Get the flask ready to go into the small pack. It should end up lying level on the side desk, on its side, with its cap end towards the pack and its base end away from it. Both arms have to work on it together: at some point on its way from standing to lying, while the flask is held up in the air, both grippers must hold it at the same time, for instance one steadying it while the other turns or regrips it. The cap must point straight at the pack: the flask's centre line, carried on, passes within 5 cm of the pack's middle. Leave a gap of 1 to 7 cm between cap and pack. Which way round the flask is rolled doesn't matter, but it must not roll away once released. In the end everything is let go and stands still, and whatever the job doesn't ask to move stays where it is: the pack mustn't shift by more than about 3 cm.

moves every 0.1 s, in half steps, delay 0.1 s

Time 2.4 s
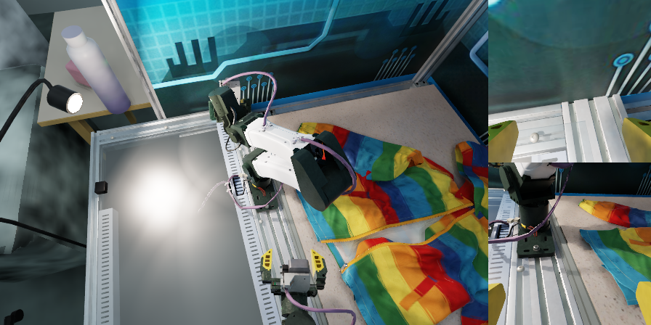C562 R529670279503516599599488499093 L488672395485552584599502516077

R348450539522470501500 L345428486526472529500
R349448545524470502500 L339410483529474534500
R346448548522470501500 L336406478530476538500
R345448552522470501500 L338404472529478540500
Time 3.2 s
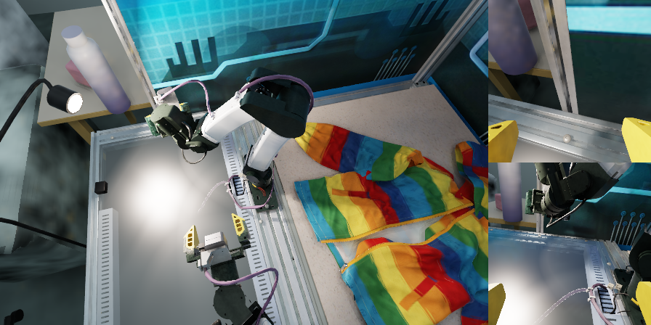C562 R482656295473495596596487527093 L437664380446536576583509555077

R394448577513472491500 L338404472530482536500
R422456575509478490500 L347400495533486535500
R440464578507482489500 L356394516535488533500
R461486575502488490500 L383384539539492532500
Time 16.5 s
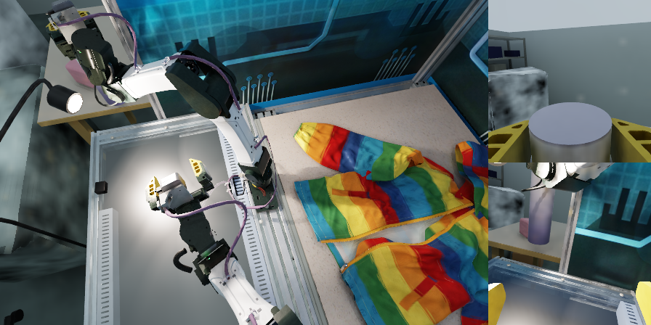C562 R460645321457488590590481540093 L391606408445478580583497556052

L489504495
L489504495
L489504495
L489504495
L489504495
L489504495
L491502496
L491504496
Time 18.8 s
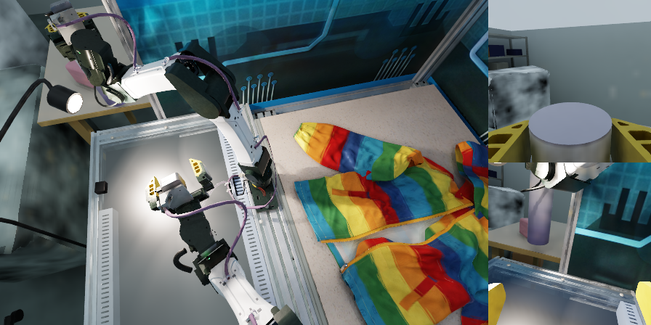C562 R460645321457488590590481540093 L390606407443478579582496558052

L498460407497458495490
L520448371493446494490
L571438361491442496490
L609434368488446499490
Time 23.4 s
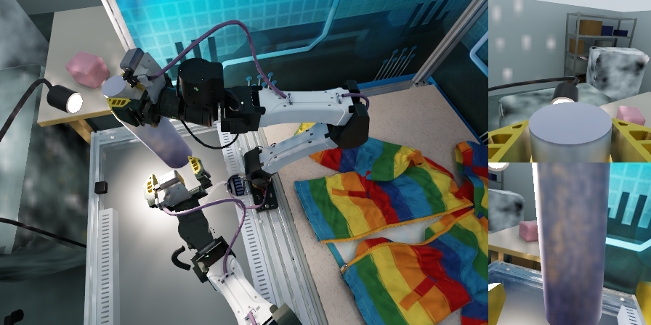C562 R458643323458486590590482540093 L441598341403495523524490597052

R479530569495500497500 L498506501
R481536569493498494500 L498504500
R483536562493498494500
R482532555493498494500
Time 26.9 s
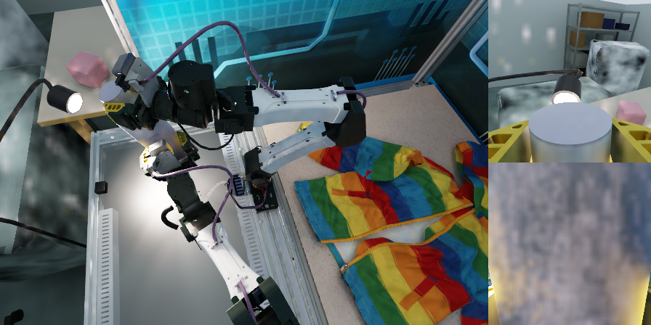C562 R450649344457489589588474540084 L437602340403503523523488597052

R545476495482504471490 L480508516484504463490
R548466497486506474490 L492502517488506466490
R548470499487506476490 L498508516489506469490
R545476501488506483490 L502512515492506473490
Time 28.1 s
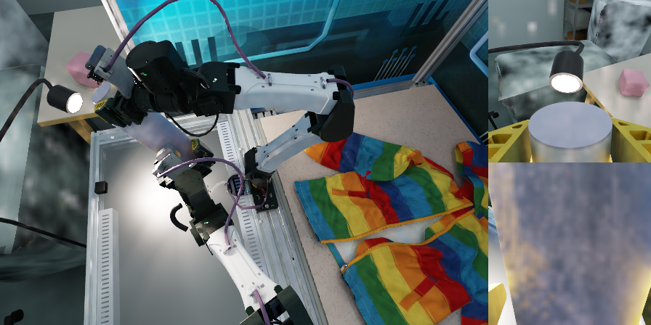C562 R460656338459517589579457544092 L432604342407528525523490597052

R537340392528502521500 L522496510503504497490
R530356394526502519500 L520496509503504497490
R526374403524504518500 L520496509
R523394423521504515500 L520496509
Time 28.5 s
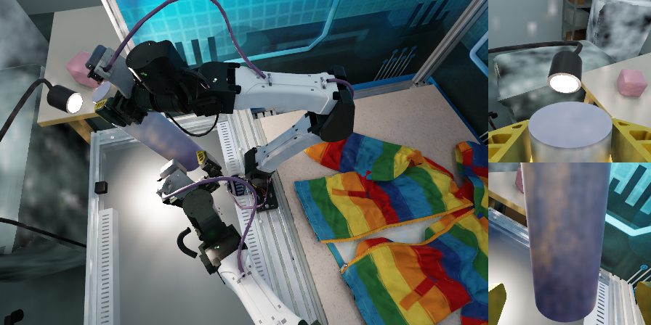C562 R466646323457513589579458545092 L432604342407528526524490597052

R524408438519506515500 L520496509503504497490
R521416456517508513500 L521496507
R516420467517508513500 L521496507
R507442479510508509500 L520496509
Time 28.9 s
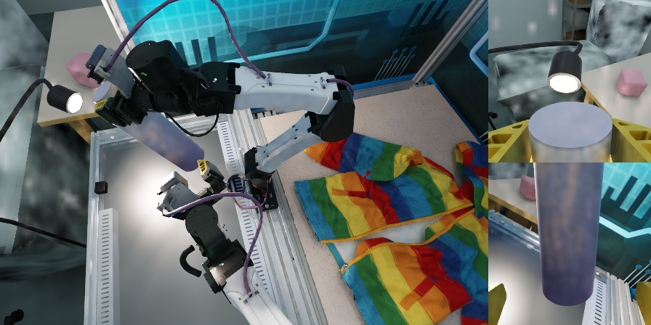C562 R468643317456511589579458545092 L432604342407528526524490597052

R501466488505506505500 L521496507
R503466488505506503500 L521496507
R503464488505506503500 L521496507
R503464488505506503500 L521496507
R503464488505506503500 L521496507
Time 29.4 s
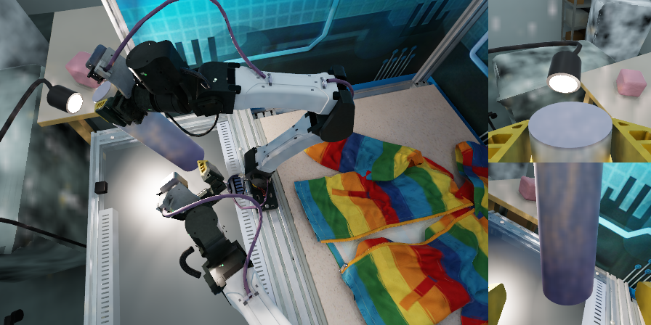C562 R468643316456511589579458544092 L432604343407528526524489597052

R503462488507506506500 L521496507
R503462488507506506500 L519498507
R503462488507506506500 L511498505
R502462490507504506500 L505500503
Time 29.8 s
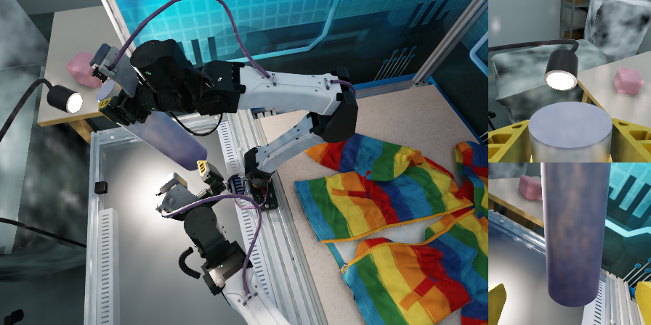C562 R468643316457512589579458544092 L435604343408528527525489596052

R504462491507504506500
R502462490507504506500
R502462490507504506500 L500496502
R502462490507504506500 L500496502
R502462490507504506500 L500496502
R502462490507504506500 L500496500
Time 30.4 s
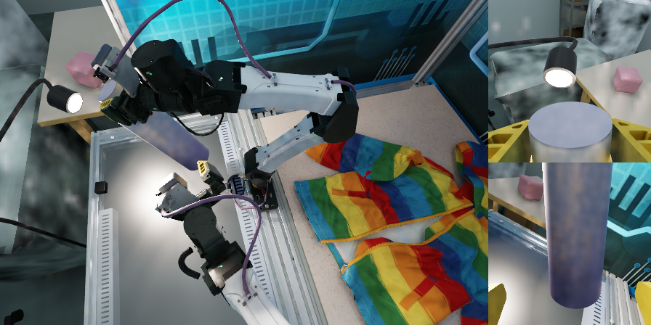C562 R468643316457512590580458543092 L435604343408529527525489596052

R504464491507504506500 L500494500
R506464493507502506500 L500494500
R507468496505502503500 L500494502
R505476495 L500494502
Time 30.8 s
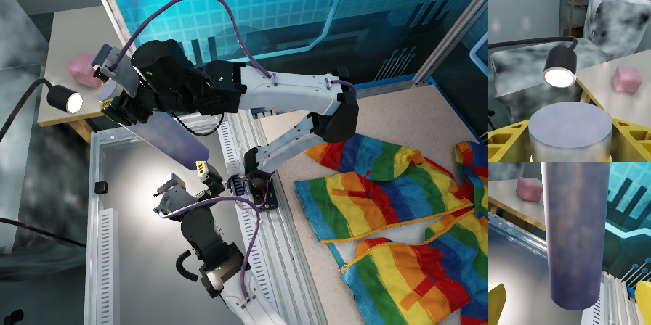C562 R467641315458510590580458542092 L435605343408529527525489596052

R505480497 L500494500
R505482497 L500494500
R503482497 L500494500
R503482497 L500494502
R503482497 L500494500
R503482497 L500494500
R503482497 L500494500
R503482497 L500494502
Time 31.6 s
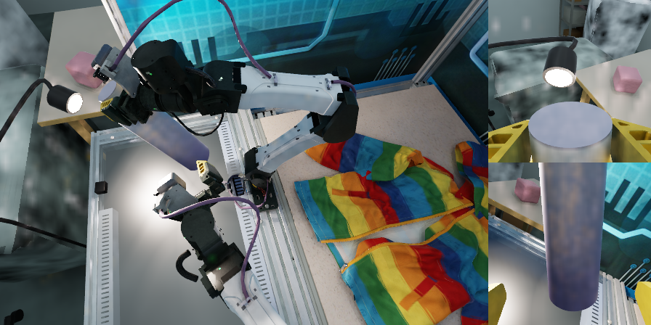C562 R467640316459510590581458542092 L435605343408529527525489596052

R503486497 L500494502
R502494499 L500494500
L498496500
R500506500 L498496500
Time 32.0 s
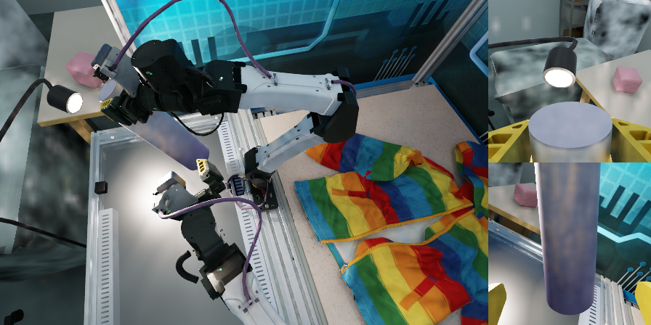C562 R468638315459508591581458541092 L435604343408529527525488596052

R500506500 L498496500
R500506500 L498496500
R500506500 L498496500
R500506500 L498496500
R500506500 L498496500
R500506500 L498496500
R500506500 L500496500
R500506500 L472492520500502500490
R500506500 L447490540500506502490
R500506500 L411488577501510504490
R500504500 L386488602502512507490
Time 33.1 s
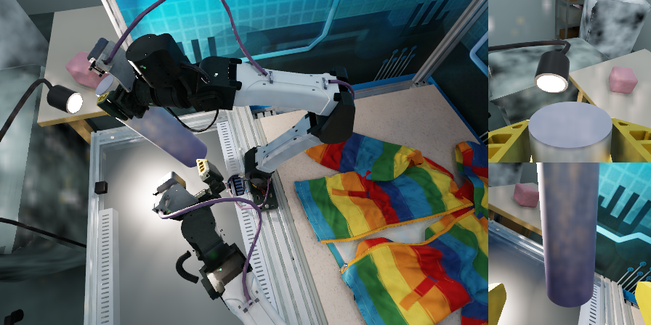C562 R468638315459508591581458541092 L432604348410530531529488595052

L377482614503510511490
L379468616504508516490
L372462602503504521490
L364462592500502525490
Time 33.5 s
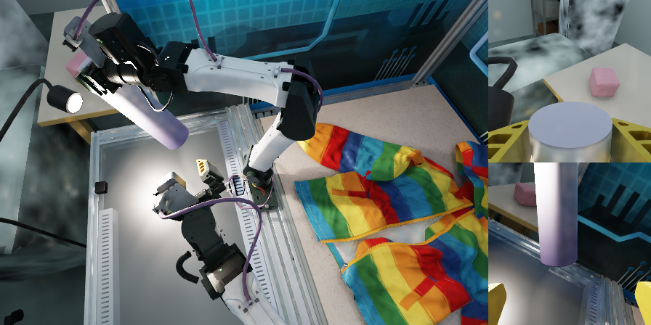C562 R468638315459509591581458541092 L415606368415532542540487591052

L356472584502504525490
L354482583502510525490
L356492584510510519490
L360496585519508515490
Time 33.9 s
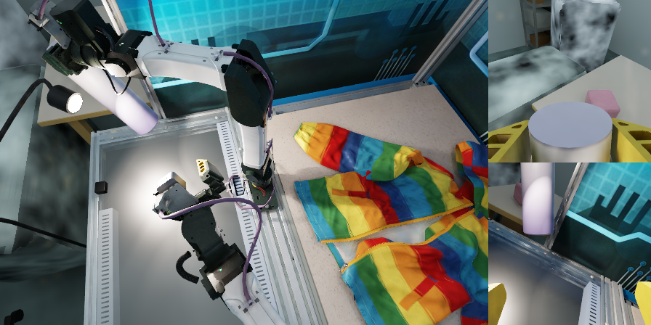C562 R468638315459508591581458541092 L392606382416527546545488589052

L380522600527510498490
L398548613536512480490
L424564623546516466490
L444576628553518453490
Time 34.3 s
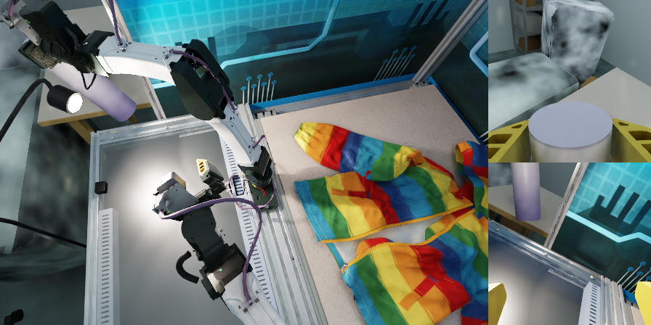C562 R468638315459508591581458541092 L371612396418524552548478585052

L476594616550522438490
L499604603548524430490
L524620588544526422490
L538630581541528417490
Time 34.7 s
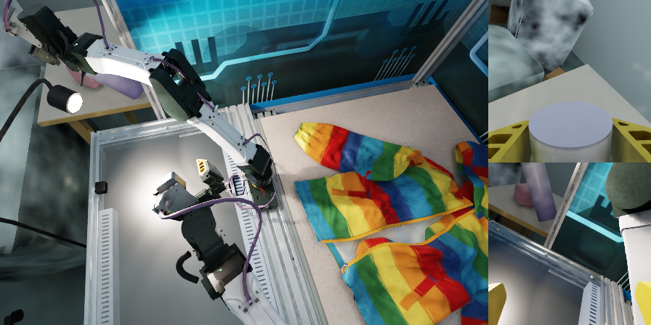C562 R468638315459508591581458541092 L364622411428526564548452574052

L546644579539530417490
L554656581537532416490
L564652575535532416490
L571644569533532417490
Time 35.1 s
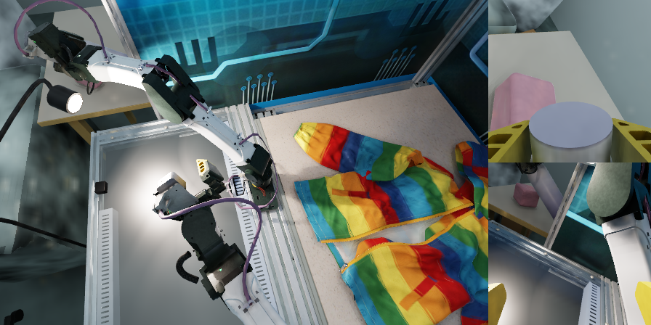C562 R468638315459508591581458541092 L368639420446534577537427558052

L575634562528530420490
L577628556525528422490
L576616552522526427490
L577610548520524429490
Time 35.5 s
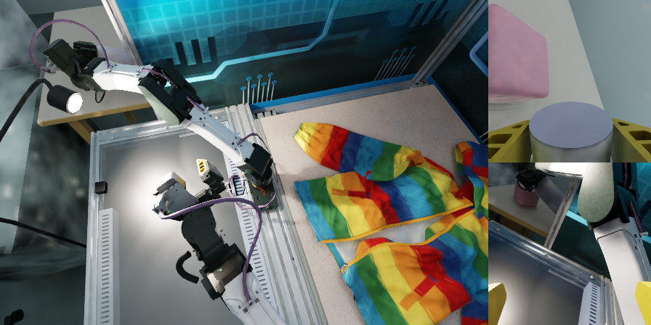C562 R468638315459508591581458541092 L375655429467535588520412542052

L574600543514522434490
L571594538511520437490
L565586530508518442490
L560584525505516446490
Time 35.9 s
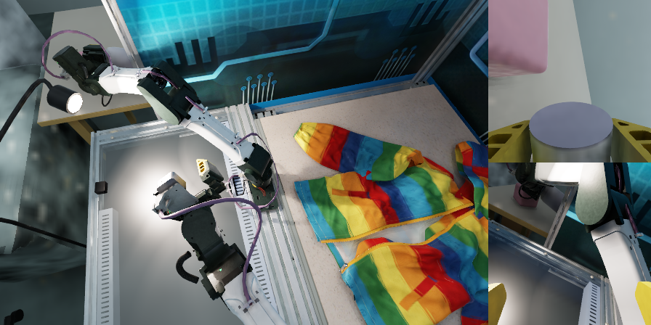C562 R468638315459508591581458541092 L381660434479531593510406534052

L537558517502510467490
L516534510501504486490
L515536508499502485490
L517542506498502483490
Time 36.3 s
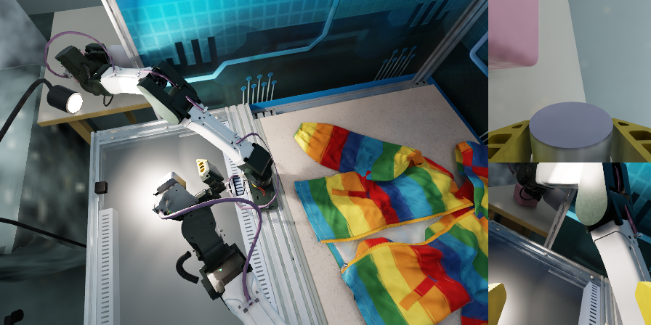C562 R468638315459508591581458541092 L382659436482528594510405530052

L519548505496502476490
L522554503494502474490
L522556503494502474490
L522556503495502472490
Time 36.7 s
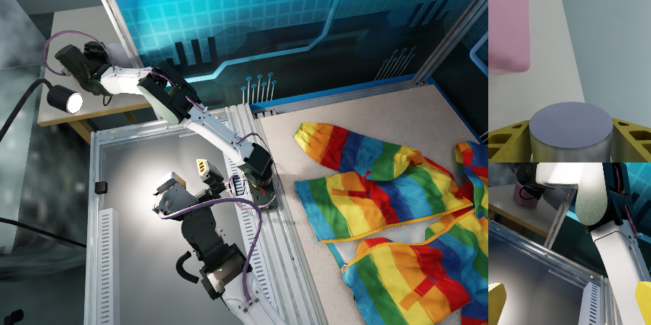C562 R468638315459508591581458541092 L381658437481526595514405529052

L522554503495502472490
L522556503495502472490
L522556503495502472490
L522556503495502472490
L522556503495502472490
L522556503493502471490
L522554503495502472490
L522552503495502472490
L522552503495502472490
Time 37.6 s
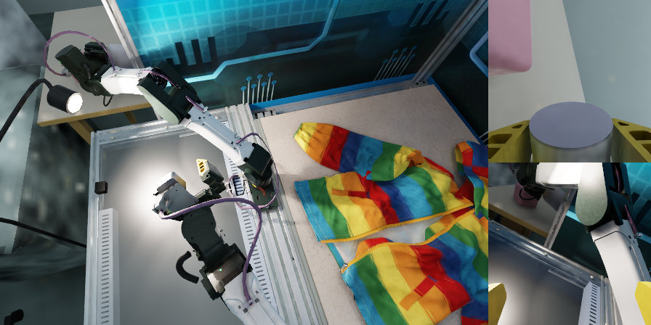C562 R468638315459508591581458541092 L381659437481526595513405529052

L522550503494502474490
L522550503494502474490
L522550503494502474490
L522550503494502474490
L522550503494502474490
L520544503496502474490
L516532502497502479490
L510522500498502485490
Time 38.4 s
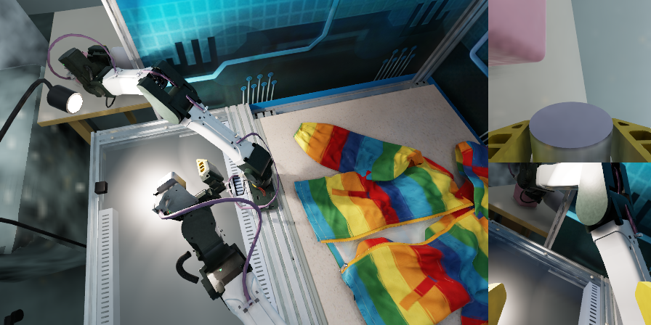C562 R468638315459508591581458541092 L383663437483529594508405531052

L506516499499502489490
L504516499498502491490
L504514499500502492490
L504514499500502492490
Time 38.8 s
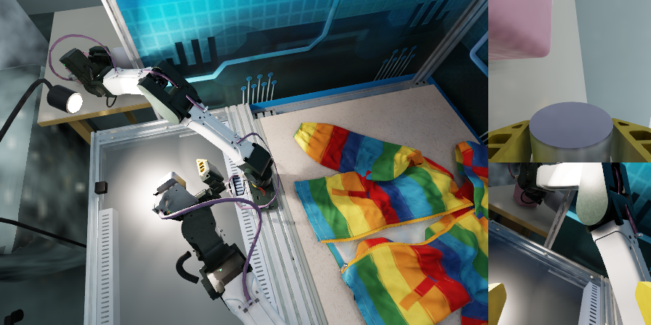C562 R468638315459508591581458541092 L384663437483530594505405531052

L504512499499502494490
L504512499499502494490
L504512499499502494490
L504512499499502494490
L504512499499502494490
L504512499499502494490
L504512499499502494490
L504512501499502494490
L502510500
L502506500
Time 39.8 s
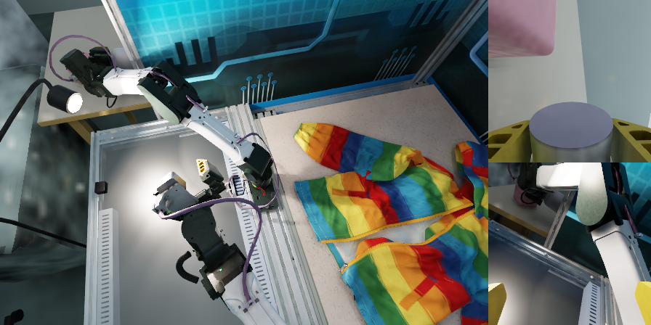C562 R468638315459508591581458541092 L384664437484531594503405532052

hold
L502492500
L500490500
L500490500
L506514501495502497490
L510536502487504493490
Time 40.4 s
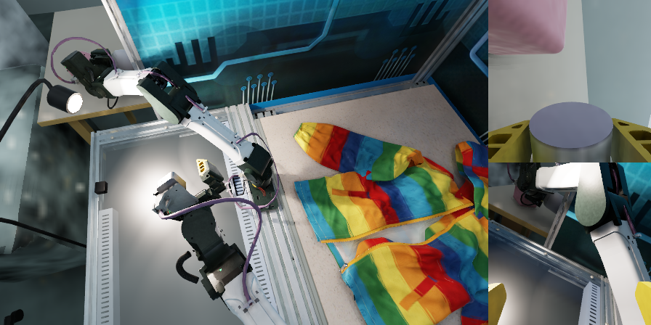C562 R468638315459508591581458541092 L384666437485532593501405533052

L516556500478506490490
L518564500473508491490
L519556498472508497490
L517546498473506502490
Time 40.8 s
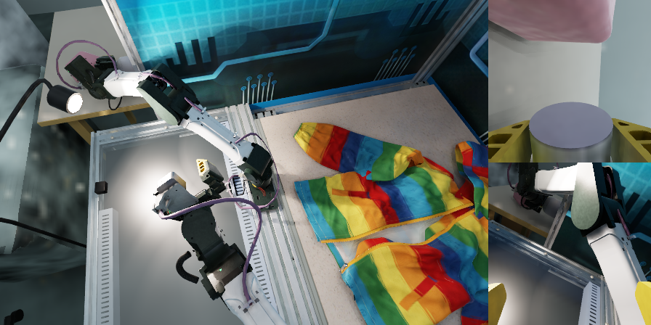C562 R468638315459508591581458541092 L387675437489541590494409541052

L513532497476506504490
L509526496478506505490
L507518498482506506490
L505514495486506505490
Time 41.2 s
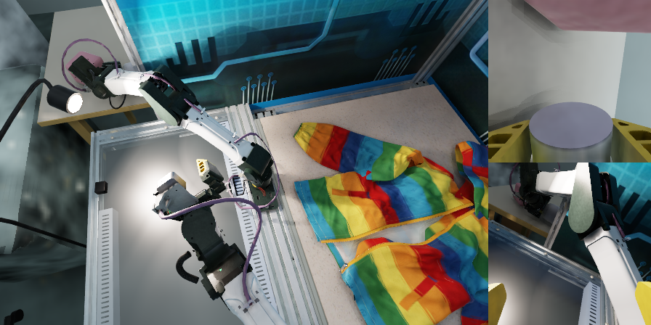C562 R468638315459508591581458541092 L388681436491551585494414551052

L499486498495504519490
L491460502502504533490
L494512501500502527490
L497564497494502517490
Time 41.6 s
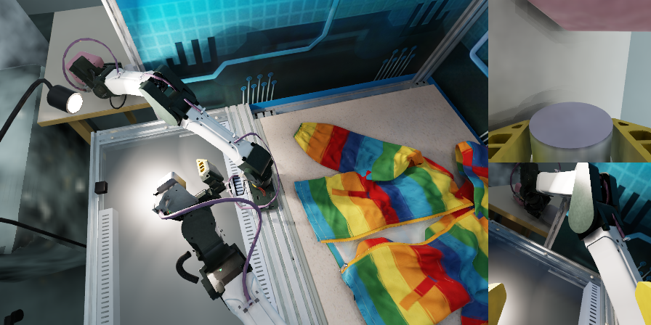C562 R468638315459508591581458541092 L388682436490552585497415552052

L497562497491500512490
L498560493488500507490
L498506491488498507490
L499450489487498509490
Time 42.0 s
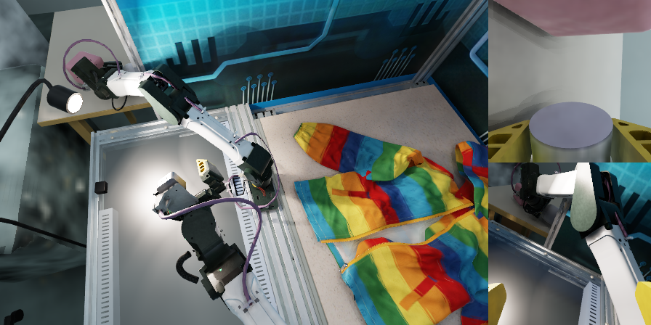C562 R468638315459508591581458541092 L387681437488548587502413549052

L494484490487496509490
L490520491488496507490
L489518493492498508490
L489516493492498508490
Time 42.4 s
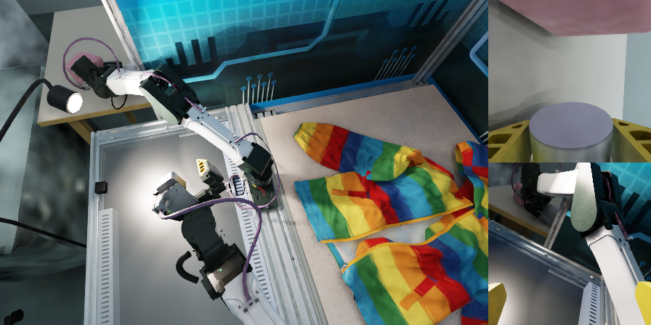C562 R468638315459508591581458541092 L387681437487551585501414551052

L489516493492498508490
L489516493492498508490
L489516493492498508490
L489516493492498508490
L491516494492498508490
L493516494492498506490
L493516494494498507490
L493516494494498507490
L493516494494498507490
L493516494492498506490
L493516494492498506490
L493516494494498507490
L493516494495498505490
L497516489491498502514
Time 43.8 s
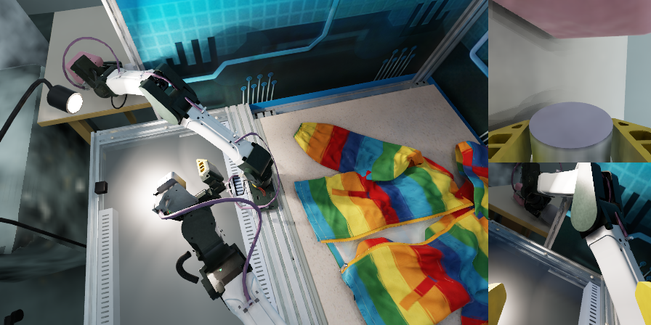C562 R468638315459508591581458541092 L387681437487551585502414552052

L500516482489498501511
L497508479487498503509
L496502474486498507500
L496496474484498506512
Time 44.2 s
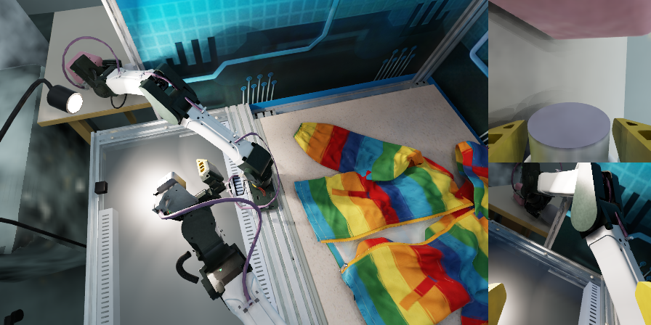C562 R468638315459508591581458541092 L387681437486551585502415552062

L498488477486496507512
L502494466484494500519
L507502454482494498513
L498474448488492505511
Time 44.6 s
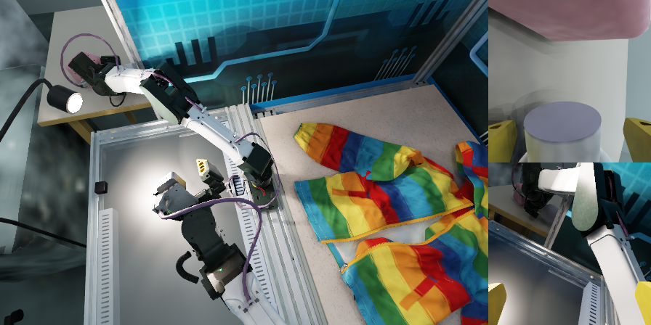C562 R468638315459508591581458541092 L387679436485553583501416554082

L490448450494492517505
L484426438497488520500
L477406433500486525500
L476394432501486529500
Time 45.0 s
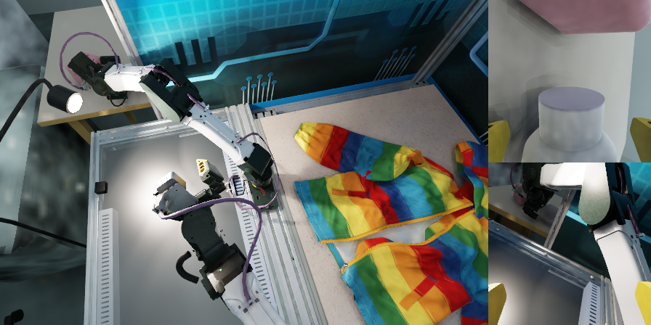C562 R468638315459508591581458541092 L389677431483557580497418557089

L475390436503486532500
L479408443502488527500
L482426448500488525500
L483446459499490520500
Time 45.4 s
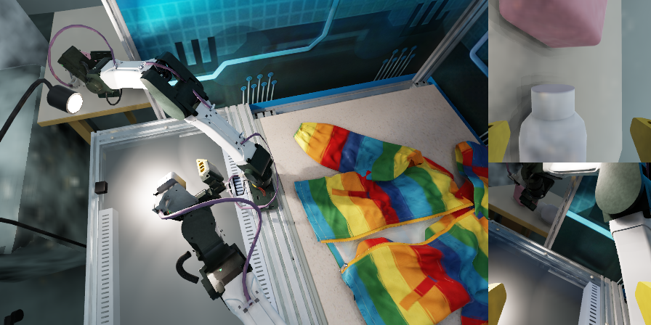C562 R468638315459508591581458541092 L387666423474555580499417556089

L486456464500492518500
L486460472500494518500
L487458478500496516500
L490448491507498512500
